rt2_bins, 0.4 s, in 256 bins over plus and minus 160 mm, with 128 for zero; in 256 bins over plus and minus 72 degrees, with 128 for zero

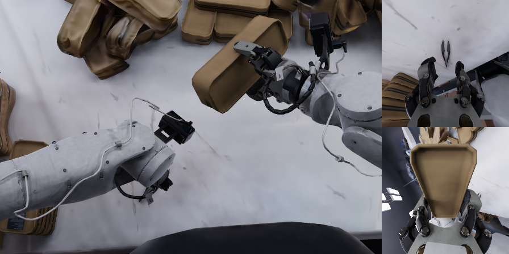R 483 -110 304, 61 56 -56, -45 -35 -83, 85. L 334 80 65, -1 -3 -100, -70 -71 3, 46. Camera 183 13 1051, 25 -2 -97, -9 -100 0

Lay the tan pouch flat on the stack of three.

0 122 133 129 131 116 141 162 144 120 171 114 132 128 73
